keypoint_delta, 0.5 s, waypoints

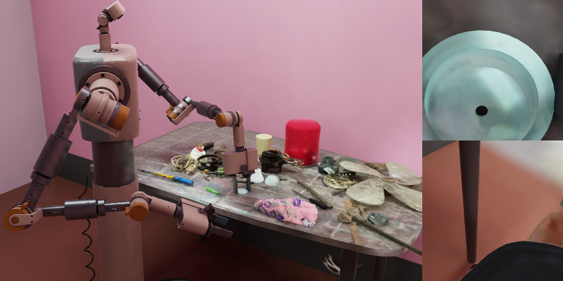R 47 792 1361, 92 39 10, 12 -3 -99, 78. L 124 849 1759, 7 99 -15, -91 0 -42, 49. Camera 863, 0 34 94, 100 0 0

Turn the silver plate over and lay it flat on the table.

R522471527468483547476560580 L502496501500499500492502497
